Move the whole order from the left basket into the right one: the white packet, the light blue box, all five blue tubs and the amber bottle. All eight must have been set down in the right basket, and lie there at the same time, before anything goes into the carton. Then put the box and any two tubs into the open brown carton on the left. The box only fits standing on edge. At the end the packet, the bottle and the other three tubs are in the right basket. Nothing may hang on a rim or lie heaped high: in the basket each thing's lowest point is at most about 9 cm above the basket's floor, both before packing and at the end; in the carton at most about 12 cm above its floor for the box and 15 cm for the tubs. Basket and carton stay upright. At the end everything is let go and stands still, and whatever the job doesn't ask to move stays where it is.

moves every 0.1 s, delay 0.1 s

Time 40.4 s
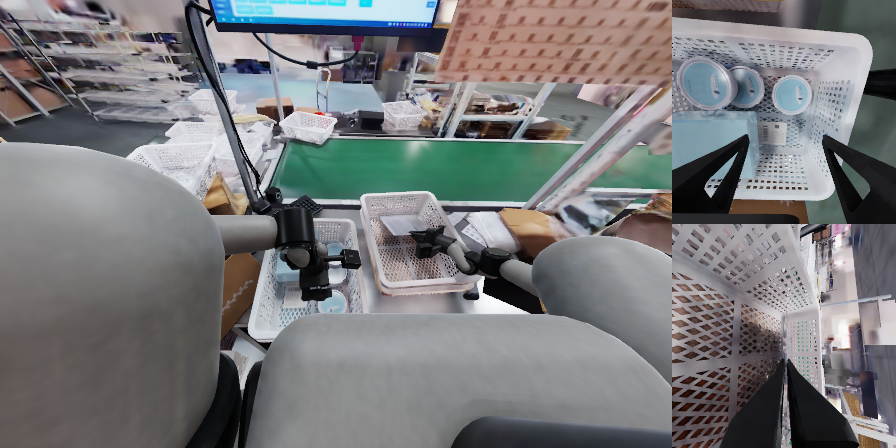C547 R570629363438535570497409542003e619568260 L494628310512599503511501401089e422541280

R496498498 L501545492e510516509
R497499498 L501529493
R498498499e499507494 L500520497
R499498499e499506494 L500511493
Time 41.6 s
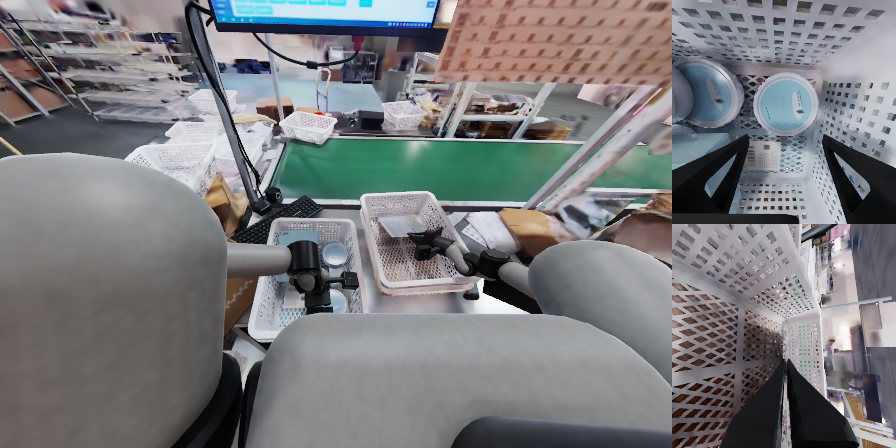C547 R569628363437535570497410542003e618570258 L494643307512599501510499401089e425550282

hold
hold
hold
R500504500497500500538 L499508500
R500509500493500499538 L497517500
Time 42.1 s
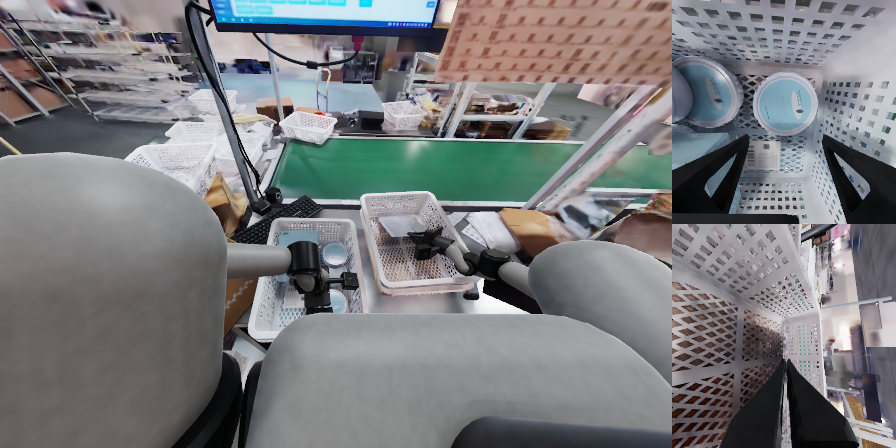C547 R569629362437536569496410544012e618570259 L494644308512599502510501400089e426551282

R501519500487501499527 L498523500
R501524500482501499507 L501525496
R499526497481500499500 L505521496
R499524495483500499500 L505518496
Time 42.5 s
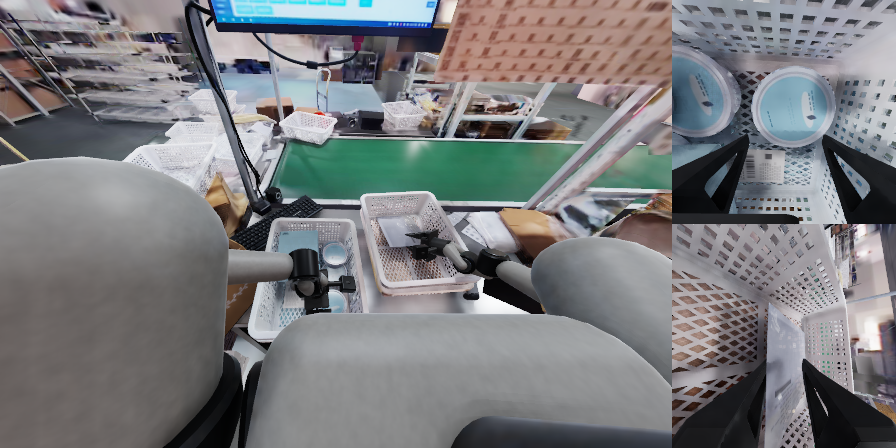C547 R569639362439552559494423563039e617571261 L494652309511599502510501401089e427554283

R500519489485500500500 L504510497
R500515483486500500500 L503503498
R502507481489500499500
R505500481491500498500
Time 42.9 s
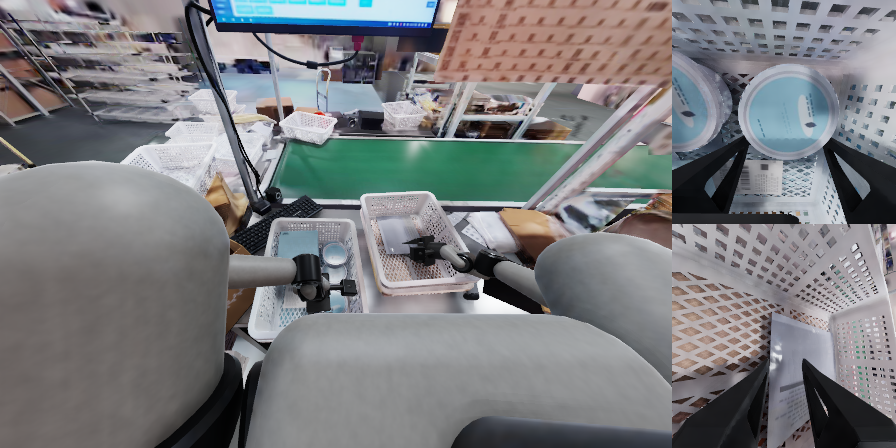C547 R569646356439563548494436576039e618569261 L494655308511599502510501400089e428557283

R502484484496500499500
R502473486
R503466489502501500500
R506464491503501499500
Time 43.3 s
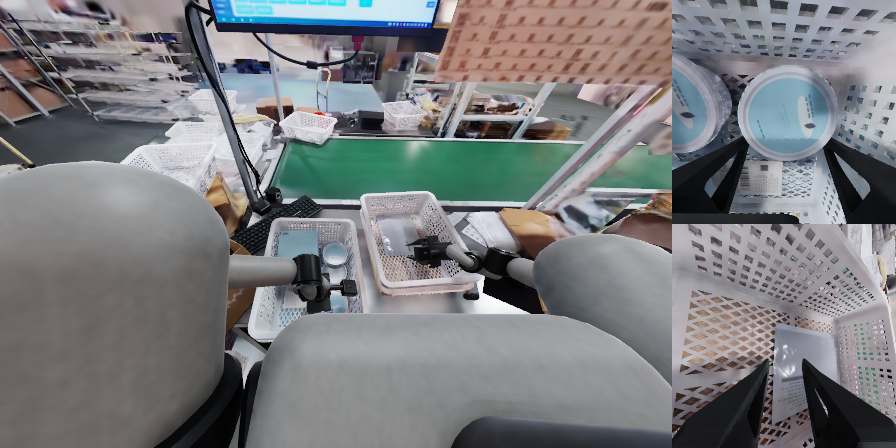C547 R569636351438564546494438578039e622558260 L495655308511599502510500400089e428557283

R505473492
R504481495501501500500
R503491497
R500497497
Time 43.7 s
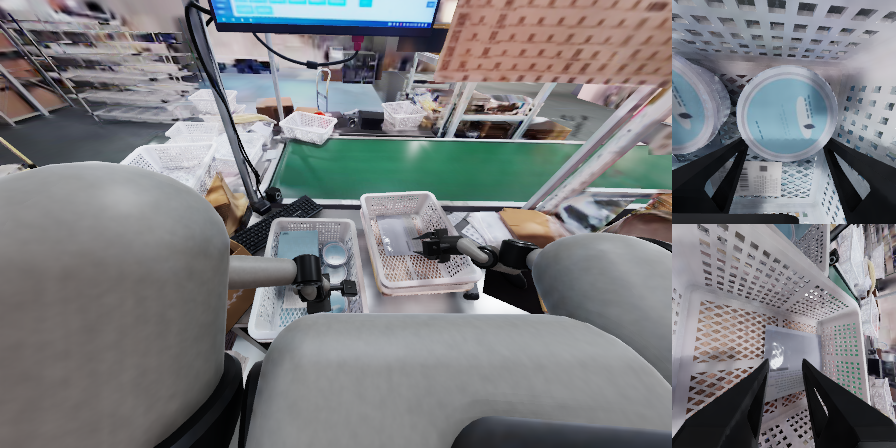C547 R570628349439563547493436577039e624548259 L495655308511599501510500400089e428557283

hold
hold
hold
L500499500500500499494
L500499500500500499494
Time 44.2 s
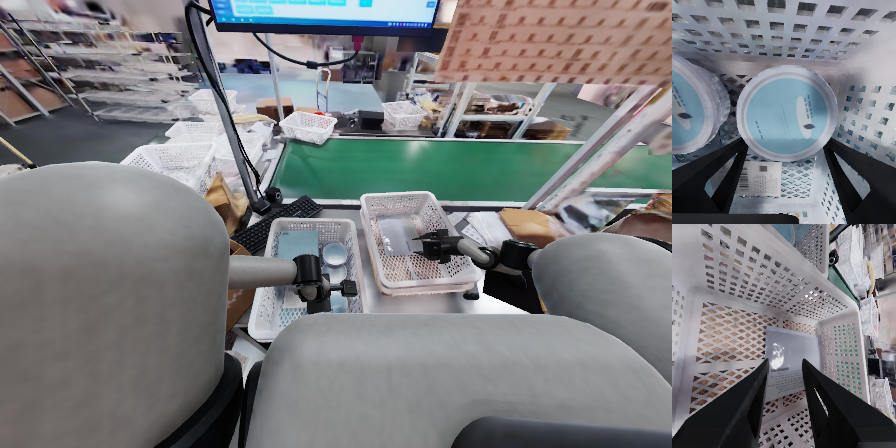C547 R570628349439563547494436577039e624547259 L495655308512599501510500400086e428557283

L499499500500500500488
L498499500500500500488
L499499500501500500488
L498499500501500500494
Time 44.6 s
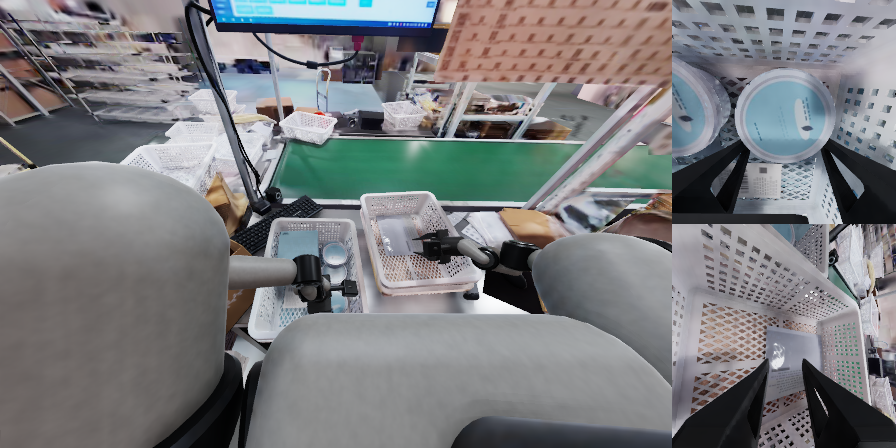C547 R570628349439563548494436577039e624547259 L495655308512599501510500400082e428557283

L499499500500500500494
L499499500500500501494
L500499500500500500504
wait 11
R503490500498502499540 L499488500
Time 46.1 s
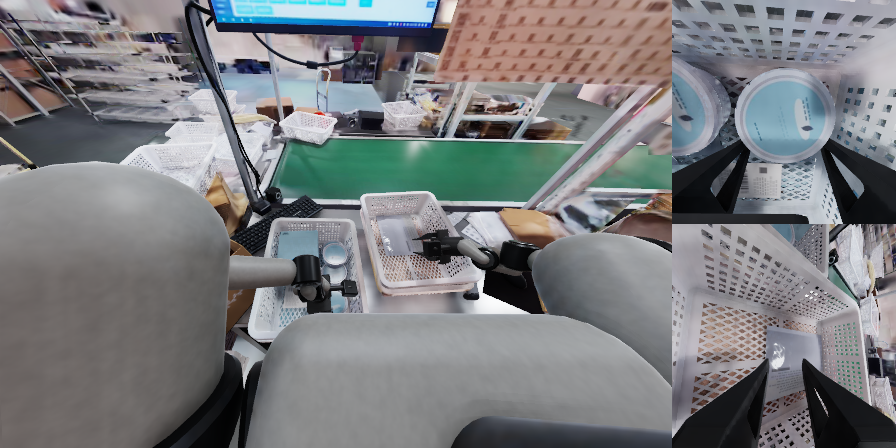C547 R570628349439563548494436577039e625545259 L495655308513599502509500400082e427556283

R506481500495504499540 L500478500
R515463502490507498537 L501458500
R522452503486509497517 L506441502
R535448506485510496507 L506430503
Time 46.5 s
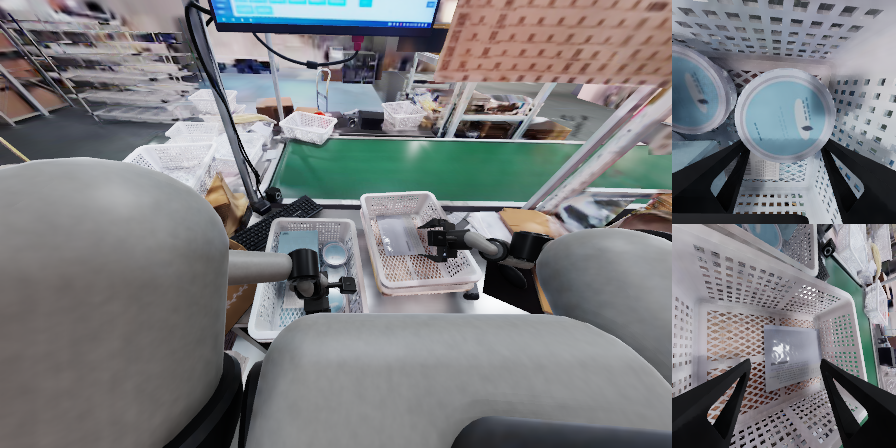C547 R574616349444569545504448585088e624533258 L494643307512599501510500401082e425549282

R545451508484512496500 L502428502
R555463511484512496500 L506434503
R563471515485511496500 L509441507
R563477517486511497500 L520456514e513472515
